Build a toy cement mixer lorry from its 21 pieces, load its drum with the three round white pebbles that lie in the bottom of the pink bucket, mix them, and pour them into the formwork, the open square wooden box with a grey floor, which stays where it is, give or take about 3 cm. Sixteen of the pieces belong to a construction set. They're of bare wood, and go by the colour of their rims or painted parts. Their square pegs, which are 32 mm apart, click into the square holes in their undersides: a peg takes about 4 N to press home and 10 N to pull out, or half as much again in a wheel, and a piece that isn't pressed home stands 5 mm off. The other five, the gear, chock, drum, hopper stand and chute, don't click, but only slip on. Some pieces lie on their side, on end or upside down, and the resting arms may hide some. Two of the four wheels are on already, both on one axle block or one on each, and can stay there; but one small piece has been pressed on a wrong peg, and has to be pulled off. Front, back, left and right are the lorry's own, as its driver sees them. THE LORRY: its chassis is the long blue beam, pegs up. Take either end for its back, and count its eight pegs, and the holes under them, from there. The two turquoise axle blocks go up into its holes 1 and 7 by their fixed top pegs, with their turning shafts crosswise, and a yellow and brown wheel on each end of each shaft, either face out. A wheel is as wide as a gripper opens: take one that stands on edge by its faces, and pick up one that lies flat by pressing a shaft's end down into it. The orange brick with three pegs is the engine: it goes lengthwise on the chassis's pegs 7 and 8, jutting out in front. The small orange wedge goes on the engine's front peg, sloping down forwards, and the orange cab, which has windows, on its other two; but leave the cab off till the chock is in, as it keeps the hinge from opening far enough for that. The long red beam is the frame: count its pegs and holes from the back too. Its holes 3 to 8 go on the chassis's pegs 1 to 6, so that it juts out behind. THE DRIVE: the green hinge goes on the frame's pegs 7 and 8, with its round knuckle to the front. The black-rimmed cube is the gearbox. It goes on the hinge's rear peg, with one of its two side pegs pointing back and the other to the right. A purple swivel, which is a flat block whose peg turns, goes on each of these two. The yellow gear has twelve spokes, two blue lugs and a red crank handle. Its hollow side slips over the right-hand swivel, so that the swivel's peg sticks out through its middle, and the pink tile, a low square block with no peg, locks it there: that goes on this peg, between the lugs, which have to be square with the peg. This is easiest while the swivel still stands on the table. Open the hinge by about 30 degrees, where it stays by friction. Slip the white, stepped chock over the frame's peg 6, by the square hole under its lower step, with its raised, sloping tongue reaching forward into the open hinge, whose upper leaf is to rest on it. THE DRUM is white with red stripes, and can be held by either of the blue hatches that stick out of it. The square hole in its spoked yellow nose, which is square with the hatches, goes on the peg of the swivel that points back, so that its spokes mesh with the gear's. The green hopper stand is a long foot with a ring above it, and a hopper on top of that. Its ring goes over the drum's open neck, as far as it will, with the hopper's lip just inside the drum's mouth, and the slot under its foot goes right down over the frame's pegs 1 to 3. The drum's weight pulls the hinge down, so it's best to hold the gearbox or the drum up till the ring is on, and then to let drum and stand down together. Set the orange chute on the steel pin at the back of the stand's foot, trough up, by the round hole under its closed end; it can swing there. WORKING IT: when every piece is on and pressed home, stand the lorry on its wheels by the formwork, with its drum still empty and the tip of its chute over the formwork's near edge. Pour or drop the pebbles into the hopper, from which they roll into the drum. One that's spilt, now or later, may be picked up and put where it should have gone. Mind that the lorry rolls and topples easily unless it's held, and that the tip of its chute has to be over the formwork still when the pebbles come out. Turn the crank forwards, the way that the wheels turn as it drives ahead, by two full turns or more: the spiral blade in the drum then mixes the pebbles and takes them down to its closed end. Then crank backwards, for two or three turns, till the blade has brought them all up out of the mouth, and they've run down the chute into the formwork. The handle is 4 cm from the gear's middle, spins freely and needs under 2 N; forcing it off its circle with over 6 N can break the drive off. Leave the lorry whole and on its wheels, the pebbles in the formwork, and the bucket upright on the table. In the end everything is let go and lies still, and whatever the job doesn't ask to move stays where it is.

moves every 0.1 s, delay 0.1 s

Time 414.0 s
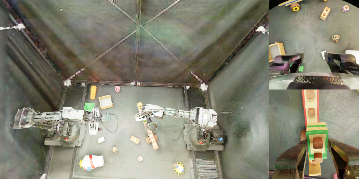C564 R523782331499600500406499465031 L453755311530595502498499600050

R507511501499500496490
R507511501499500496490
R507511501499501496490
R506511501499501496490
R505508501
R504505501
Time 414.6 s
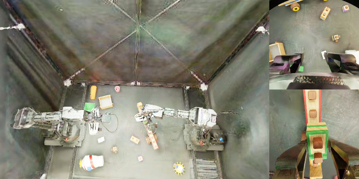C564 R525784331501600499406501465031 L453755311530595502498499600050

R502502501
hold
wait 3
R500501502502500501490
R499502504503500502490
R499504504
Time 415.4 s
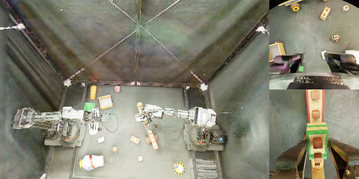C564 R525786331502600500406502466031 L453755311530595502498499600050

R498504504
R499503503
R499501503
R498500502
R498500501
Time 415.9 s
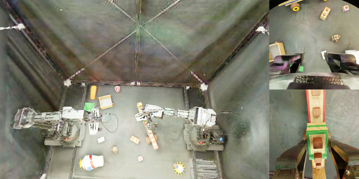C564 R525787333501600502406501466031 L453755311530595502498499600050

R498500501
R498498501
R498498501
R497498501
R498498500
R498498500
R498498500
R498498500
R498499500
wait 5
R500502499
R500503499
R501504499
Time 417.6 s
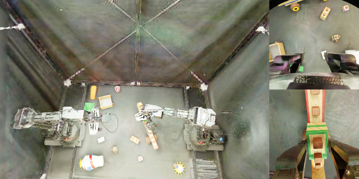C564 R524787333500600502406501466031 L453755311530595502498499600050

R502504499
R502506499
R503507498
R504507498
R504505498
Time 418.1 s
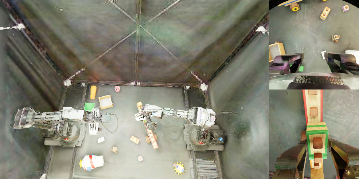C564 R524788334499600502406500466031 L453755311530595502498499600050

R505505498
R505505498
R505505498
R504504498
R503503498
R504504499
R504504498
R504500499
R503497500
R504495500
R503494500
R502496501
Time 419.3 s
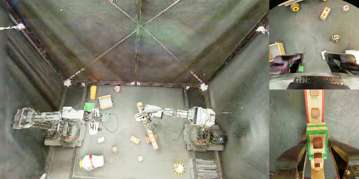C564 R525788333501600502406501466031 L453755311530595502498499600050

R500499501
hold
R499499501
hold
hold
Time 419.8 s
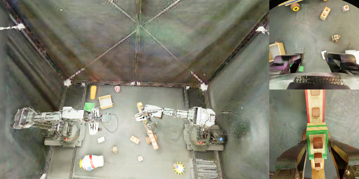C564 R525788333501600502406501466031 L453755311530595502498499600050

hold
hold
R500498501
hold
R501500501
R501501501
R500501501
R501502501
R501502501
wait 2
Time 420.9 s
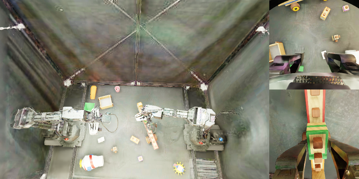C564 R525789333500600502406501466031 L453755311530595502498499600050

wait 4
R500501501
R500503501
R500505501
R501507500
R502508500500500498490
R502509499
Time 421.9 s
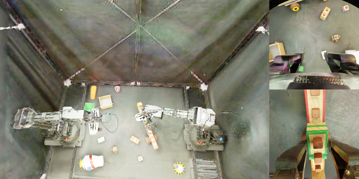C564 R525789333500600502406500466031 L453755311530595502498499600050

R503511498499501497490
R504513498499500497490
R505514498499500496490
R505515497499500496490
R505516496498500495490
R506516496498500495490
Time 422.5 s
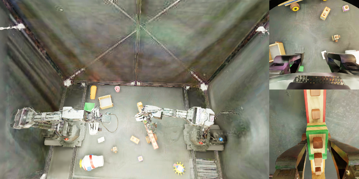C564 R525791334500600502406501466031 L453755311530595502498499600050

R507518496498500495490
R507519496498500494490
R507519496498500494490
R507519495498500494490
R507519496498500494490
R507519495498500494490
R507519495498500494490
R507519495498500494490
R507519495498500494490
R507519495498500494490
R504510497498500494515
R501501500498500495515
R501501500498500496513
R497497500
R495489500
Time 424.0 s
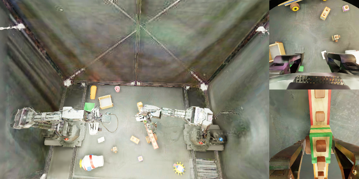C564 R527792333506600500406505466044 L453755311530595502498499600050

R495480500501500502500
R495474500
R494469500501500504500
R492464498501501505500
R492464497501501505500
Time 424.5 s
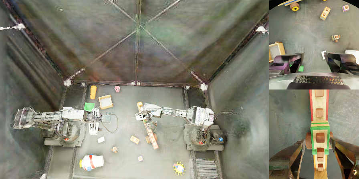C564 R526785334506600500406505467044 L453755311530595502498499600050

R486468493501506505500
R481473489501511505500
R473481484501515506500
R468490479500517506500
R466497478499519505500
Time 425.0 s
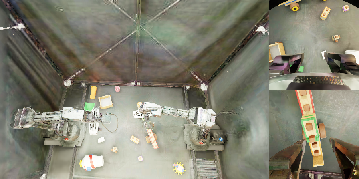C564 R520776331500600501401500486044 L453755311530595502498499600050

R466499477499520505500
R466499476499520505500
R466499474498519505500
R466499473498519505505
R467499472497519506505
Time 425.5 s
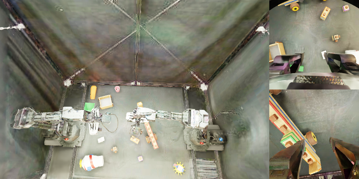C564 R507777323495600501402495519045 L453755311530595502498499600050

R468499470497519506505
R468499470497519506500
R469498469496519505500
R469498468496519505500
R470498466495520506500
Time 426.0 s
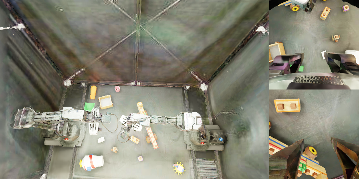C564 R497778314491600501412491547049 L453755311530595502498499600050

R472498466495519506500
R473498464495519505500
R473498463494519505500
R474498462494519505500
R475497462494519506500
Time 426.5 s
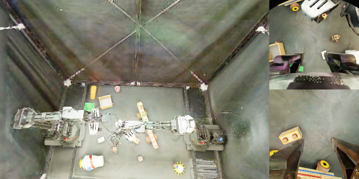C564 R486781301486599498436492576049 L453755311530595502498499600050

R477497461494519506500
R477497460493518505500
R478499460492518505500
R480501461492518505500
R483509467494514504500
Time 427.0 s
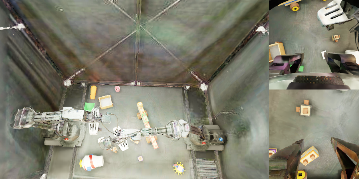C564 R479784288481598495464498593049 L453755311530595502498499600050

R486514473496509504500
R489515479497505503500
R492507484498503503500
R494506488498502503500
R495506490499501503500
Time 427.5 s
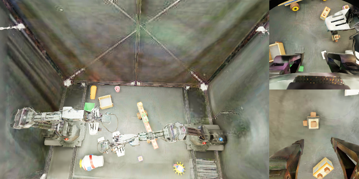C564 R475790283478597494473500596049 L453755311530595502498499600050

R496509490
R497508490
R497506489
R497506490
R497505490
